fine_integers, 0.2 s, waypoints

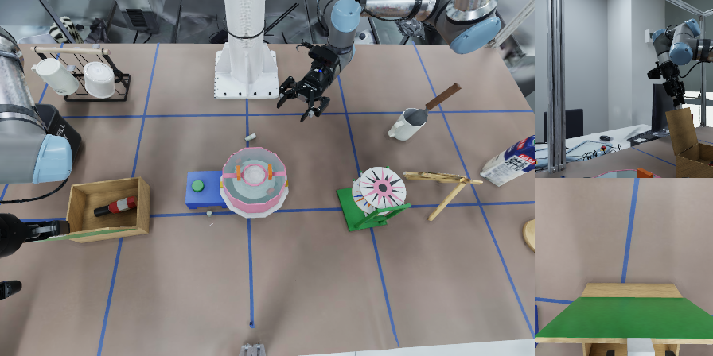R 702 -421 264, -29 -4 -96, 11 -99 1, 46. L 393 116 250, 77 -63 0, -63 -77 0, 76. Camera 852 -1 823, -41 6 -91, 6 100 4
70198,-42052,26431,30803,1679,-4627,4580,39329,11602,24964,18306,-6531,18226,7610

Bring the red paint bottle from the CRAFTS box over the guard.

71822,-41982,31335,30820,1658,-4589,4621,39332,11601,24959,18305,-6526,18224,7642
